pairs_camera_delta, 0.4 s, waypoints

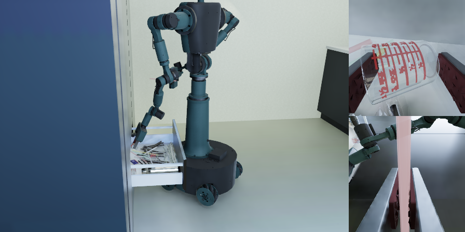R -43 -257 2233, -32 33 -89, 1 -94 -35, 5. L -274 199 2097, -44 87 23, -19 -34 92, 50. Base. Camera 943, 0 -94 -34

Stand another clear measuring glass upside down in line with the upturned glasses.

R: position x=+0 y=+0 z=+0 rotation rx=+0.1 ry=+0.0 rz=+0.0 grip=-2 | L: position x=-2 y=-3 z=+2 rotation rx=+0.3 ry=+0.1 rz=+0.3 grip=-6
